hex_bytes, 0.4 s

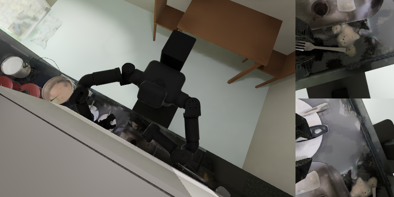R -321 1286 93, 21 96 18, 62 1 -79, 41. L -34 1293 51, -16 98 14, 66 0 75, 29. Camera 1357, 0 97 25, 100 0 0

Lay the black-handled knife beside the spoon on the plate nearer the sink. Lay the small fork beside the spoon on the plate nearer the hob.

94498F88F7197D7B788D96648347458558AA71FAE2
